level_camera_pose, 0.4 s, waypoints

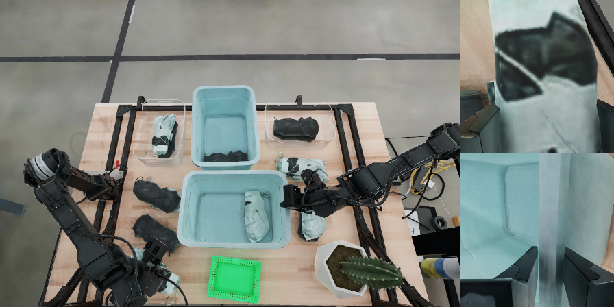R 155 760 173, -68 73 3, 73 68 -2, 16. L -244 841 -16, 22 97 -12, -50 1 -86, 56. Camera 934, -1 91 41, 100 1 0
R539690293432573503573568498016 L439710246522597488450501414056

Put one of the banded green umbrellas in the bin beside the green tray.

R539690293432573503573568499000 L457679264518596479427499431015
